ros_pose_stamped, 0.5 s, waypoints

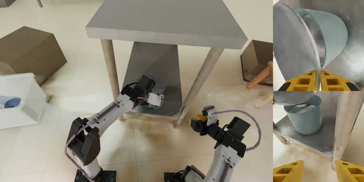R 254 -270 413, 81 40 -43, 41 -91 -9, 39. L 395 -29 399, 60 -27 -75, -72 21 -66, 3. Camera -75 19 1036, 62 2 -79, 3 -100 0
right_pose: {position: {x: 0.2536, y: -0.2702, z: 0.4128}, orientation: {x: -0.831, y: -0.153, z: -0.514, w: 0.148}}
right_gripper: {position: 0.0392}
left_pose: {position: {x: 0.3948, y: -0.0293, z: 0.3989}, orientation: {x: -0.548, y: 0.759, z: -0.305, w: 0.175}}
left_gripper: {position: 0.0027}

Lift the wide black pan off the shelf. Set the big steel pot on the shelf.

right_pose: {position: {x: 0.2471, y: -0.2698, z: 0.4168}, orientation: {x: -0.800, y: -0.199, z: -0.546, w: 0.152}}
right_gripper: {position: 0.0398}
left_pose: {position: {x: 0.4205, y: -0.0366, z: 0.3989}, orientation: {x: -0.540, y: 0.759, z: -0.320, w: 0.171}}
left_gripper: {position: 0.0000}
